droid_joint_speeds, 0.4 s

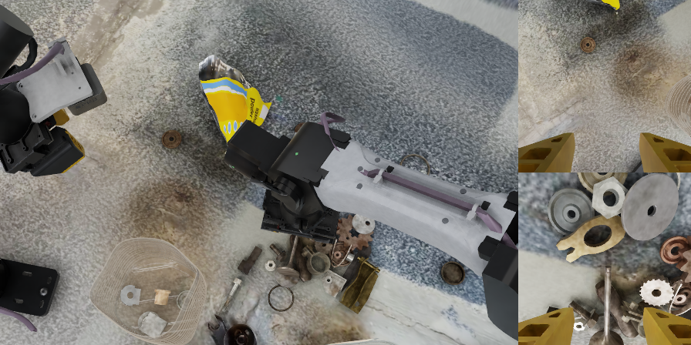R joints 66 123 96 -66 1 67, 163 -36 55, -1 -3 -100, -2 -100 3, 44. L joints -33 61 69 -75 7 16, 173 263 235, 26 -31 -91, -77 -64 0, 42. Camera -50 -17 842, 34 7 -94, 19 -98 0

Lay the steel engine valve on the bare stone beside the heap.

[0.00, 0.00, -0.03, 0.03, 0.00, 0.00, 0.54, 0.00, 0.00, 0.00, 0.00, 0.00, 0.00, 0.55]
